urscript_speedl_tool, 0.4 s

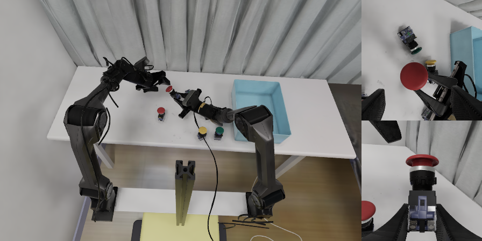R -1 795 625, -79 18 59, 56 -21 80, 26. L -73 717 629, 64 71 29, 75 -65 -7, 66. Camera 922, 1 85 53, 100 -1 0

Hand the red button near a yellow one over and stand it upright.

speedl(in_tool([-0.001, 0.001, 0.000, 0.00, 0.00, 0.00]), a=5) # right
rq_move(225) # right
speedl(in_tool([0.001, -0.001, 0.005, 0.00, 0.00, 0.00]), a=5) # left
rq_move(88) # left
